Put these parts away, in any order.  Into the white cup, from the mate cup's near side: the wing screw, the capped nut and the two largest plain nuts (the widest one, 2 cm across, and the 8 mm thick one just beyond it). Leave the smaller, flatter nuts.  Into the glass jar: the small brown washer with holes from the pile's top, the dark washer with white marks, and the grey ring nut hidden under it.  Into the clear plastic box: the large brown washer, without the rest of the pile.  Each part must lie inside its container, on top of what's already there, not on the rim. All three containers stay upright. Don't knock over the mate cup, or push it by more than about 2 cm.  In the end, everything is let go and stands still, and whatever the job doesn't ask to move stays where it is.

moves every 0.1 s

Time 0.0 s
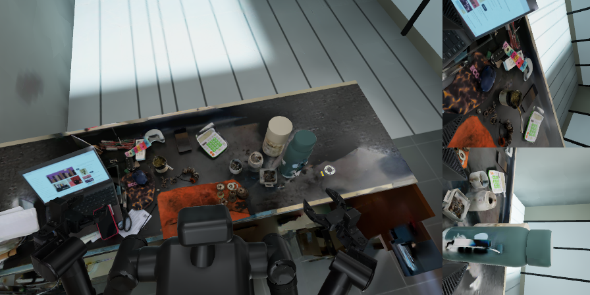C561 R591763349457524587590500544103e568771228 L375766339529558577594499465104e392777240

L504503502499500500500
L508507505498500501500
L519515511493499503486
L528522516489498503486
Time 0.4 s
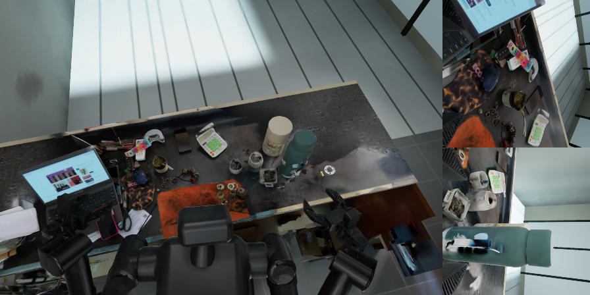C561 R591763349457524587590500544103e568771228 L379771343526563573595497469099e389776241

L538529520488503506466
L527516514489501505472
L531518515484497504481e425412516
L538527523474492508468e401360536
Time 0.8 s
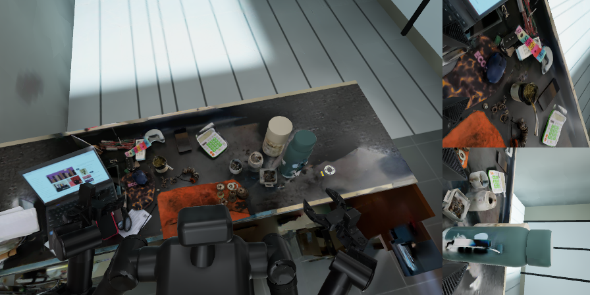C561 R591763349457524587590500544103e568771228 L387781350525571565594499465066e380770246

L554533526465490511473e394329577
L573536528456487513467e404315624
L586541528448483515479e426311670
L588547525441477517488e456316701
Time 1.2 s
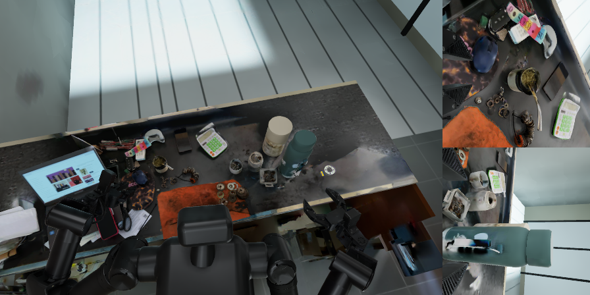C561 R591763349457524587590500544103e568771228 L402787361531577556588500452032e365751255

L577558521434469522495e495329722
L558567519434463528500e529356721
L548574521436461532500e560391716
L547574520445467532500e576431694
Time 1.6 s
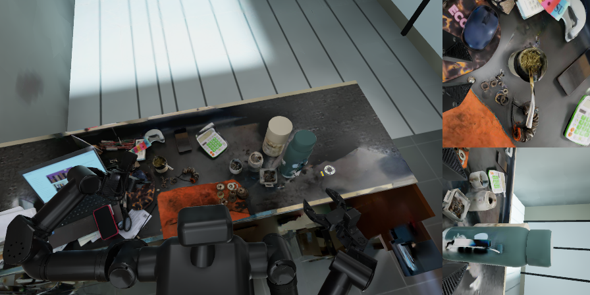C561 R591763349457524587590500544103e568771228 L413792367526590536591490460029e354720281

L553570517455475527500e583467665
L554560507468486520500e573495621
L543544499481495511500e551509570
L519521495494501503500
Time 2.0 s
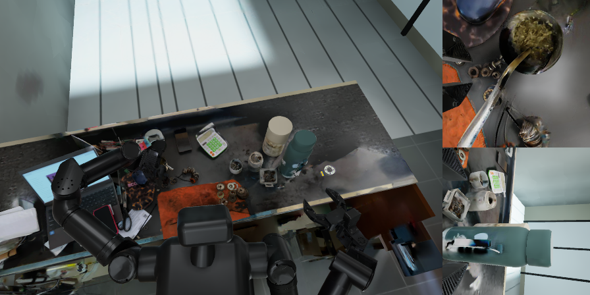C561 R591763349457524587590500544103e568771228 L427810372500600500599500483029e374712323

L501504500
hold
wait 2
L500504500501494499500
L500508500503488498500
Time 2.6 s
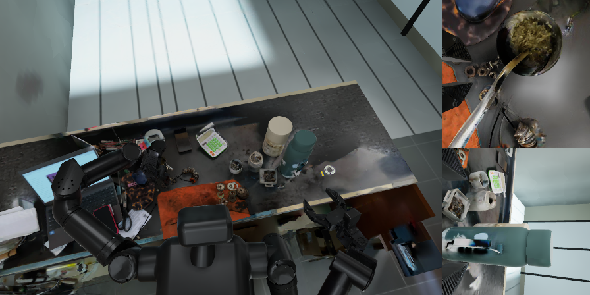C561 R591763349457524587590500544103e568771228 L427811373501600502599500489029e373713323

L499513497503486498500
L499516496502486499500
L499513495500493499500
L499509495
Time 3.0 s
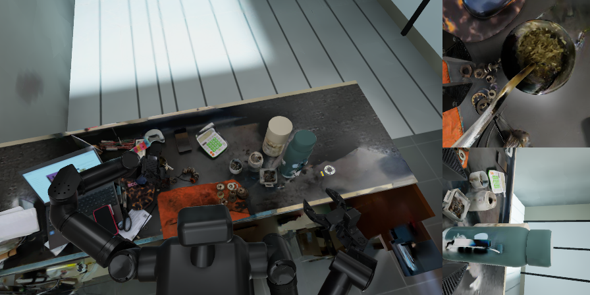C561 R591763349457524587590500544103e568771228 L427816373502600505600498503029e370716320

L499506499
L499505499
L499503499
L500502499
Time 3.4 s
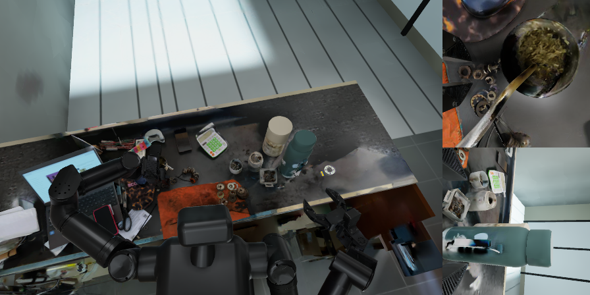C561 R591763349457524587590500544103e568771228 L427817372502600505600498503029e370716320

L500501499500500500480
L500501499500500500480
L500501499500500500485
L500501500500500500492
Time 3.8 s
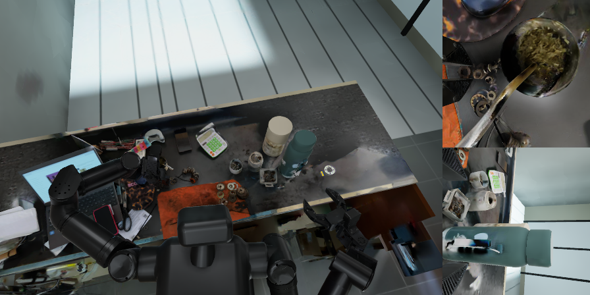C561 R591763349457524587590500544103e568771228 L427817372502600505600498503018e370716320

L500501499500500500492
L499501499500499500492
L499498499
L499495499
L500487500
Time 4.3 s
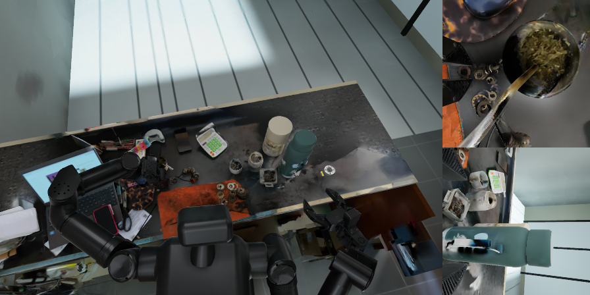C561 R591763349457524587590500544103e568771228 L427816372502600505600498504018e370716319

L500480501
L500480502
L500482502
L500490501
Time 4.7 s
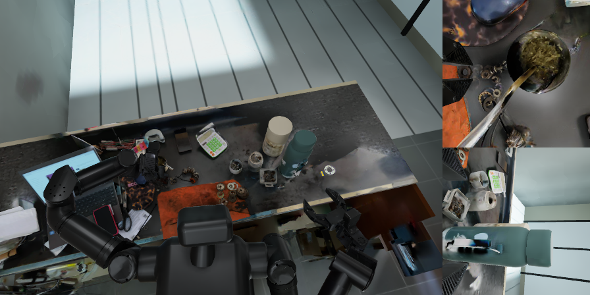C561 R591763349457524587590500544103e568771228 L427810372502600505600498504018e369714318

L500496502
hold
hold
L504495497
L508491494
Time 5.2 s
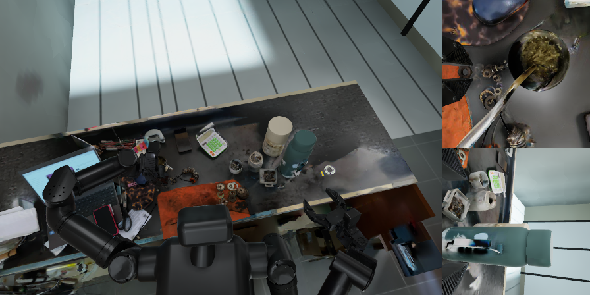C561 R591763349457524587590500544103e568771228 L427809372502600505600498504018e369714318

L520483488
L530476482500501498490
L547478483501502496490
L557482488501501496490
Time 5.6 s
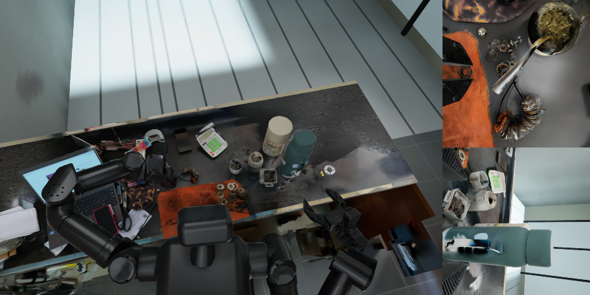C561 R591763349457524587590500544103e568771228 L439801366505600505600495505018e370711319

L563491500500502495490
L563498513501502494490
L562501521501501494490
L562501523500501494490e541514531
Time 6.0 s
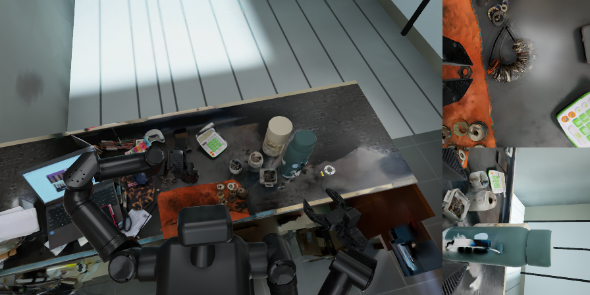C561 R591763349457524587590500544103e568771228 L467798373514599507599486504018e385710333

L562501526500501494490e543520529
L562503525500501493490
L562503526500501494490
L561502527500501494490
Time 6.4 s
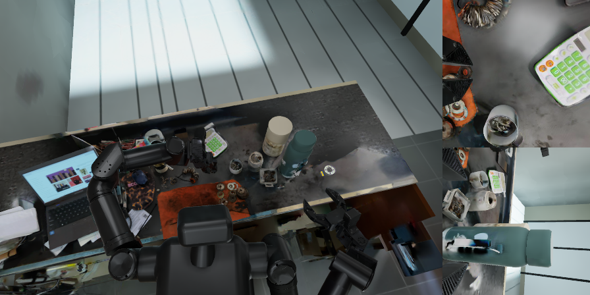C561 R591763349457524587590500544103e568771228 L491798386523597508597477503018e402717343

L560502525500501495490e551526515
L557503523500501496490e552529511
L552506516498500495490
L544505514499500497490
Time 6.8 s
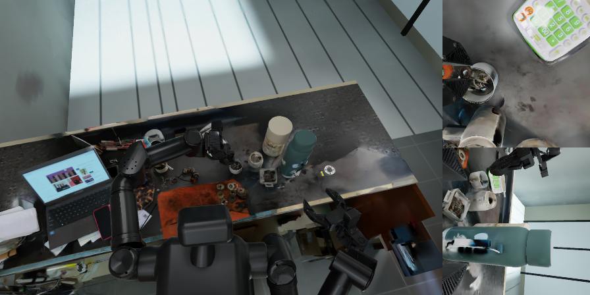C561 R591763349457524587590500544103e568771228 L511799397528596509596471503018e421724348

L532507509
L525510504e528522498
L514513501e517525497
L511514495497500498490
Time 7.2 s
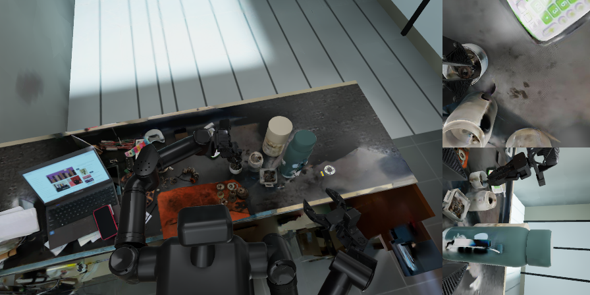C561 R591763349457524587590500544103e568771228 L518803400529595509596471503018e431730348

L505510496
L503507499
L502505499e501511498
L501504499e501512498
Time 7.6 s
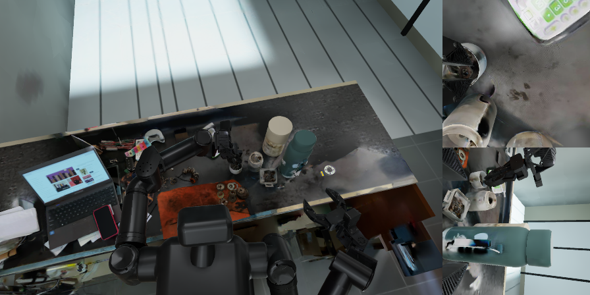C561 R591763349457524587590500544103e568771228 L519805400529595509596471502018e432733347

L503502497499500499514
L502501498500500500507
L501500498
hold
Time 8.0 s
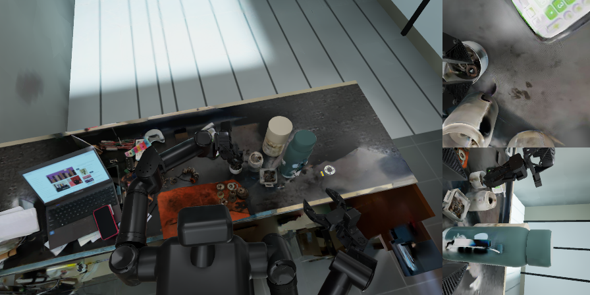C561 R591763349457524587590500544103e568771228 L519806400529595508596471502024e433734347

hold
hold
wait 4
L498494500
L497488500
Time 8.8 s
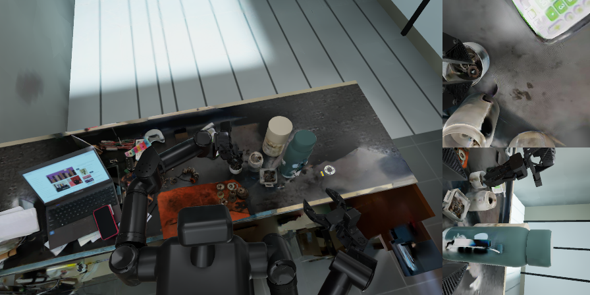C561 R591763349457524587590500544103e568771228 L519805399529595508596471503024e432734347

L480485493
L464485487500500501500
L448492478500499502500
L444496470501499503500
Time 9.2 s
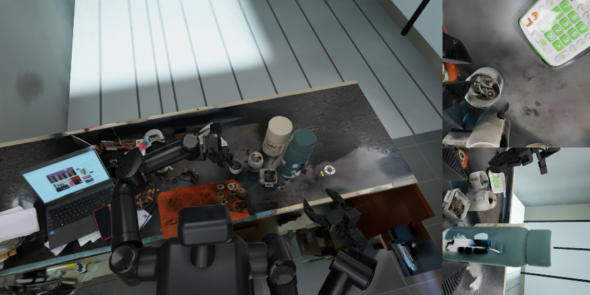C561 R591763349457524587590500544103e568771228 L504800391526596509596473503024e413734345

L441500464501499504500
L441500464501498504500
L441500464501498504500
L441501464501499505500
